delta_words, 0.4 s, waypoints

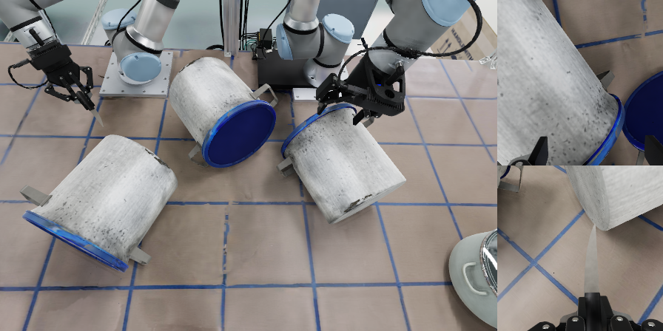R -430 618 542, 36 87 -33, -74 6 -67, 17. L 233 485 413, -18 98 5, -97 -19 14, 88. Camera 795, 5 87 49, 100 -6 0

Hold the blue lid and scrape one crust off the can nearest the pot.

R right 0 tipaway 0 close 17 L right 11 down 14 away 56 tipnear 17 cw 21 tipleft 18
